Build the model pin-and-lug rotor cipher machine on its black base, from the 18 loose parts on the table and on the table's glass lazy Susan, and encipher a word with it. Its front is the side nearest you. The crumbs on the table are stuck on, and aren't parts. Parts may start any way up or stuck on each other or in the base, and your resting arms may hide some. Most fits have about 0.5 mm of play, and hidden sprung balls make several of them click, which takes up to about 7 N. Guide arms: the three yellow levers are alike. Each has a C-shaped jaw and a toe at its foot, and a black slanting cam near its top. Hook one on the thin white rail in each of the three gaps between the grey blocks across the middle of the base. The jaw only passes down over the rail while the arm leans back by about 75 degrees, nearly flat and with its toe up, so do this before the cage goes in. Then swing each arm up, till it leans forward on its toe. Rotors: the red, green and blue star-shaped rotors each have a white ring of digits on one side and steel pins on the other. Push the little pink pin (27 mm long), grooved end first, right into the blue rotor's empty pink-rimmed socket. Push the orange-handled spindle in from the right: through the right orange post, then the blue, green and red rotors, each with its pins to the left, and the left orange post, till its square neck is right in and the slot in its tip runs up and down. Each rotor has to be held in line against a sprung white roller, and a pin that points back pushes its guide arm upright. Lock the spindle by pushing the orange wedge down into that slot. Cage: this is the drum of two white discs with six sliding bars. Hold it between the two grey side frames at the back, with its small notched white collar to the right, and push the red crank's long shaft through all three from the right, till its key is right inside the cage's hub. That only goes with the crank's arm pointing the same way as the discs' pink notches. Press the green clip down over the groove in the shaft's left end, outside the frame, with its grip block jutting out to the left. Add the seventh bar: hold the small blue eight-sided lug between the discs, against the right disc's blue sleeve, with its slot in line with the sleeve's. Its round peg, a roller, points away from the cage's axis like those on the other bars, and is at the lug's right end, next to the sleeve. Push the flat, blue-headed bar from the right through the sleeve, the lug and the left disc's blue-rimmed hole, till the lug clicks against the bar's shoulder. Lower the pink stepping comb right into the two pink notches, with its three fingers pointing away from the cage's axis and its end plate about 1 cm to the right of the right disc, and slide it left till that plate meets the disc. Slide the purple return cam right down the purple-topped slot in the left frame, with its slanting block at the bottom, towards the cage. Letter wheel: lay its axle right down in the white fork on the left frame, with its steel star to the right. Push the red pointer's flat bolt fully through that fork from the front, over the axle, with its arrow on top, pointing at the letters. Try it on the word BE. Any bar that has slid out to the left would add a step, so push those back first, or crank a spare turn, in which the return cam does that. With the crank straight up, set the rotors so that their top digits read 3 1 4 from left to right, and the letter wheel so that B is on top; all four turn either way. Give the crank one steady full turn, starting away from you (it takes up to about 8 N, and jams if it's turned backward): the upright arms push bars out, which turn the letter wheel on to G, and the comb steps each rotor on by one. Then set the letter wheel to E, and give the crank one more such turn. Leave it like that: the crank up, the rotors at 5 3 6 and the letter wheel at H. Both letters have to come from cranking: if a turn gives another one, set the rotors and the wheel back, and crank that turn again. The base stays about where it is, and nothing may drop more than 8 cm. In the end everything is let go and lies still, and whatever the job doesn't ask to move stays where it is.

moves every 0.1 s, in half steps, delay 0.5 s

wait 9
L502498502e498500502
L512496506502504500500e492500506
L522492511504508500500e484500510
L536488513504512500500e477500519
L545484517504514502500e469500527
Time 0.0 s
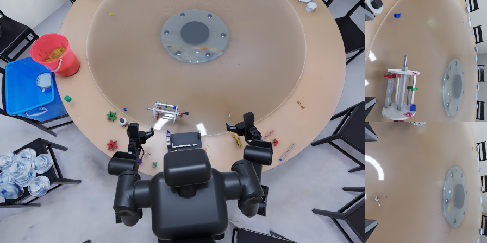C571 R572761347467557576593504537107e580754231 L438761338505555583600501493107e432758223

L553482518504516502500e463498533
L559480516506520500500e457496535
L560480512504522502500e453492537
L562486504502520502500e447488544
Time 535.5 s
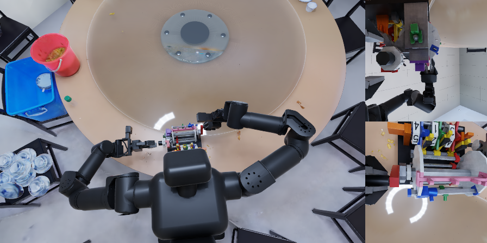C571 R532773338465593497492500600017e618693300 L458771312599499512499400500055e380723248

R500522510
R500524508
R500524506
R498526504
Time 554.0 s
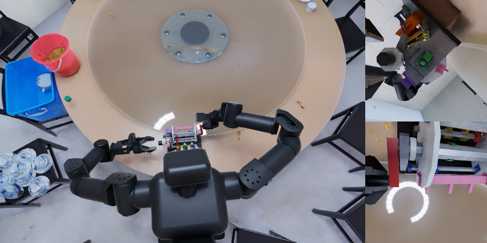C571 R532790343465594497492500600017e613701303 L457771312600500510493430571055e381721262

R499512470
R499508468
R499504470
R499500470
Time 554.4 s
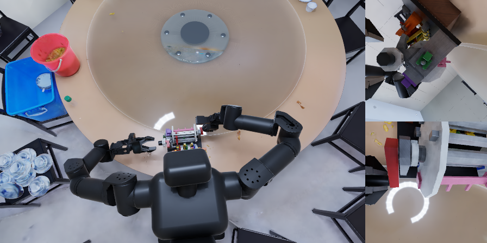C571 R532793341465594498492500600017e614703303 L457771312600500510493430571055e381721262

R499496472
R497494476
R497492480
R497490480
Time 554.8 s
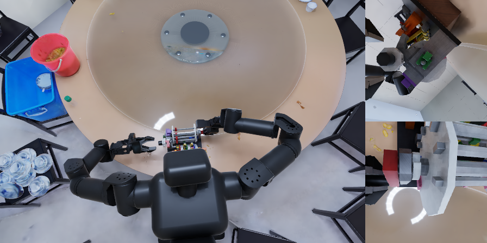C571 R533796336465594497492500600017e615703301 L457771312600500510493430571055e381721262

R497486480
R497484480
R497482482
R498482484
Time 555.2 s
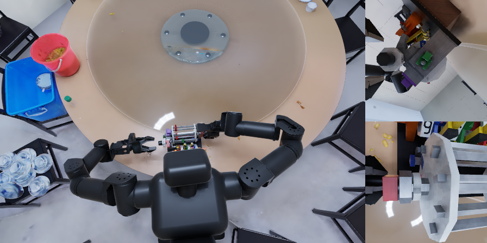C571 R533796330465594496492501600017e616703299 L457771312600500510493430571055e381721262

R498478486
R498476486
R498476490
R498476492
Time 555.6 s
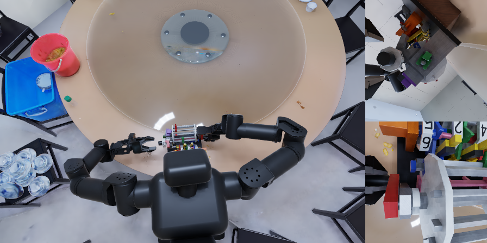C571 R534794325465594496492501600017e618703297 L457771312600500510493430571055e381721262

R498474494
R498472496
R496472498
R496472500
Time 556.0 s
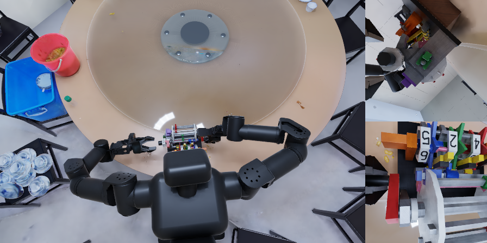C571 R534791322465594496492501600017e620701295 L457771312600500510493430571055e381721262

R496470504
R496470506
R496472510
R496472512
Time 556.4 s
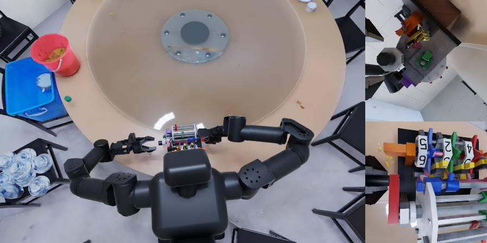C571 R534786320465594496492501600017e621699294 L457771312600500510493430571055e381721262

R496472514
R496474516
R495476520
R495478522
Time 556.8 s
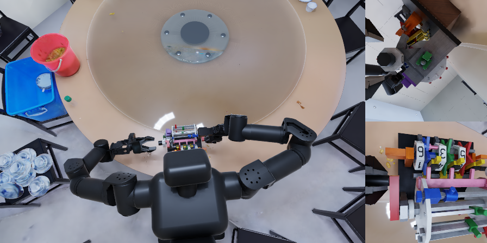C571 R534781320465594496492502600017e622697294 L457771312600500510493430571055e381721262

R495480524
R495480526
R495482530
R497486530
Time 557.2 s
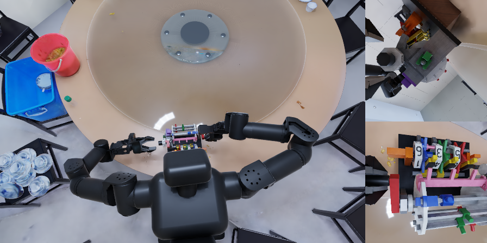C571 R534777322465594496492502600017e622696294 L457771312600500510493430571055e381721262

R497492522
R497494518
R496496516
R497496518
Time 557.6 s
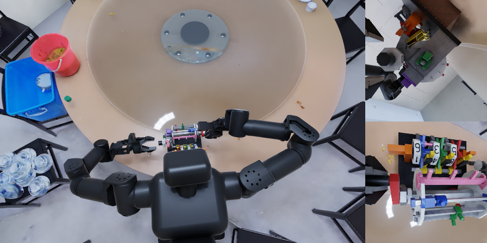C571 R533774326465594495492502600017e621695295 L457771312600500510493430571055e381721262

R498498510
R498500508
R498500510
R498500508
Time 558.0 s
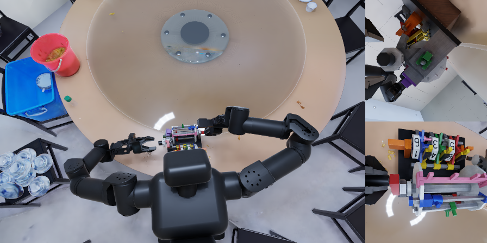C571 R533772329465594496492501600017e620694296 L457771312600500510493430571055e381721262

R498500506
R498500506
hold
hold
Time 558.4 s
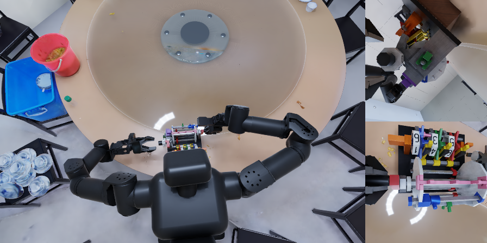C571 R533772331465594496492501600017e620694297 L457771312600500510493430571055e381721262

hold
hold
R498500500500500500528 L497512482500506508500
R498500500500500500528 L497524466502514516500
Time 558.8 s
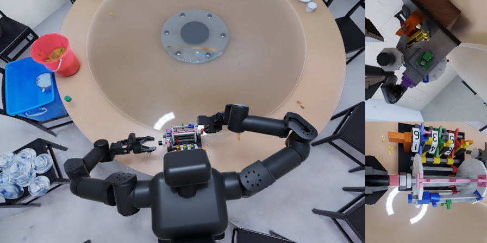C571 R533772333465594497492501600017e619694298 L457771312600500510493430571055e381721262

R498500500500500500523 L489532450505520522500
R500500500500500500507 L484536444505522526500
L489522464502514516500
R506482502 L485520464502514516500
R512466502 L476532449505522522500
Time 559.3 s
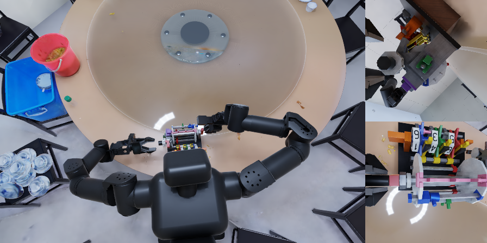C571 R533772333465594497492501600029e619694298 L457773309600505507498429571055e381721262

R510468504 L479524465504516516500
R520460501 L479518471502514514500
R534446497 L471524463505518520500
R534444503 L471524465505516520500
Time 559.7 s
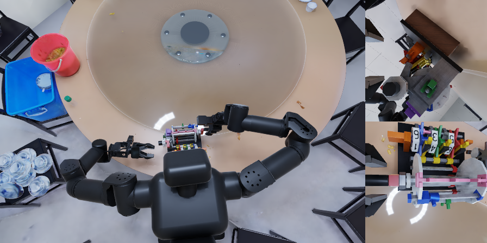C571 R533771332465594496492501600044e619694298 L455779300598519494518429568055e379718260

R544466495504500498500 L471520471502514516500
R560484486504500496500 L467522471502516516500
R567494478500500494500 L463524469505516518500
R544496485 L473514481502510512500e494482500
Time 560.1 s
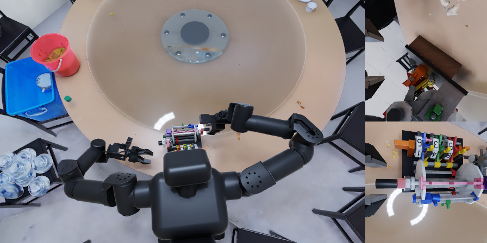C571 R537764332465594495492502600044e622691294 L450785292593533482537431562055e378715259

R544502485502502498500 L473510483502510512500
R557508480502500496500 L463518475504514516500
R567514474 L457520473505516518500
R543510481498500498500 L473512483502510512500
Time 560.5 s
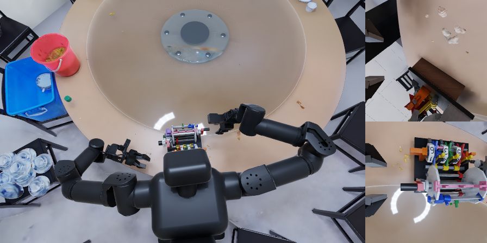C571 R548758330467594497491501600044e628688283 L443791285585545472553435555055e376713258

R545512481498502496500 L472508487502510512500
R557516478500500494500 L455514481502514516500
R567520472 L449516480505516518500
R545514481500502498500 L468510489504510512500
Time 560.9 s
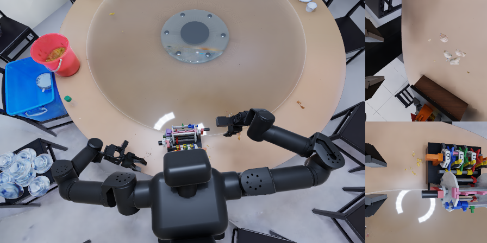C571 R559759326470595498491500600044e632687271 L436795280576555466564440548055e375710258

R520508491 L462508487504512514500
R502502498 L441514482505518520500
L446512486503516518500
L446508490505516518500
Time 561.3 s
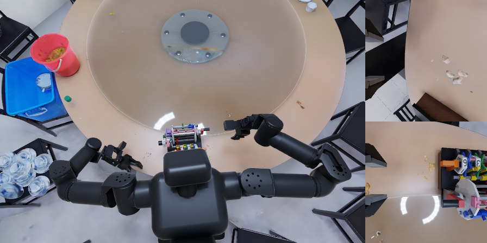C571 R570762322473596497491500600044e633687260 L428798276566563460575447541055e375708257

L434508490505518520500
L440506492505516518500
L442506494505516518500
L432506492505518522500
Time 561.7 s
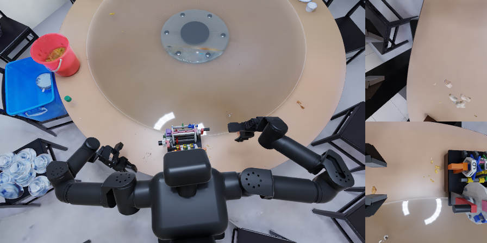C571 R574763321473596498492500600044e634686254 L418801272554572456584456531055e374706256

L440504494505516518500
L440498498505516518500
L434494504505516520500
L434492506507516518500
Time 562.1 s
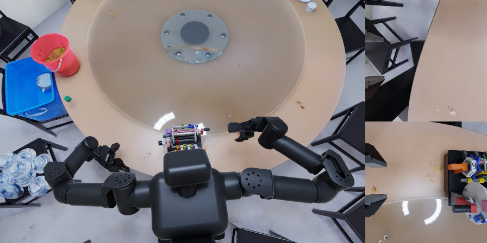C571 R574763321473596498492500600044e634686254 L405803270537579452593468519055e373704255

L434494506507516518500
L432492506505518520500
L436492506505516518500
L436488512505516518500
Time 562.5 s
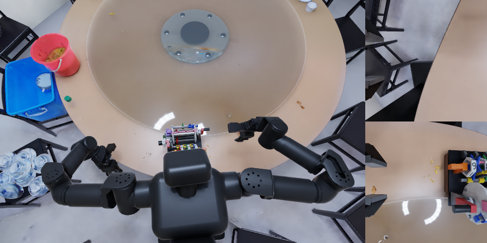C571 R574763321473596498492500600044e634686254 L391804268519585451598482506055e373702254

L432484514505518520500
L438484516505516518500
L438482516505516518500
L437480520505518518500
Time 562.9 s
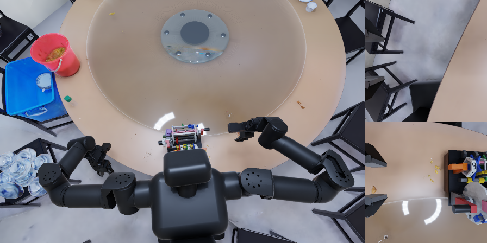C571 R574763321473596498492500600044e634686254 L376803269500588453600496493055e372700253

L439478520505516518500
L439476520505516518500
L437476520505518518500
L439478520505518518500
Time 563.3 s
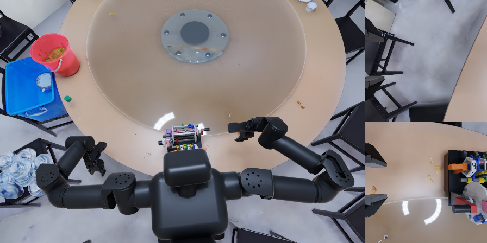C571 R574763321473596498492500600044e634686254 L362801272482588456598510480055e372698252

L445474522505516518500
L449468526505516518500
L449466530503516518500
L449466530503518518500
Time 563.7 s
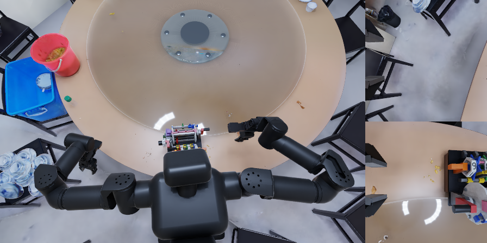C571 R574763321473596498492500600044e634686254 L348796276464586463592525469055e371696251

L449466530505518518500
L451466527505516518500
L453464527503516520500
L453464529503518518500
